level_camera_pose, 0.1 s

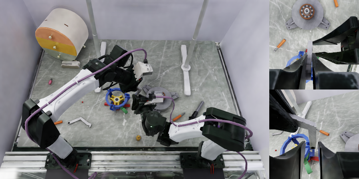R 41 789 430, -24 0 97, 92 33 23, 26. L 29 730 439, 69 70 18, 25 1 -97, 9. Camera 954, 3 86 51, 100 -4 0
R510697358476500597592533523026 L507683360569570518525501403009

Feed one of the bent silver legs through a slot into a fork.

R513697352476500597592533523027 L507683360569570518525501403000
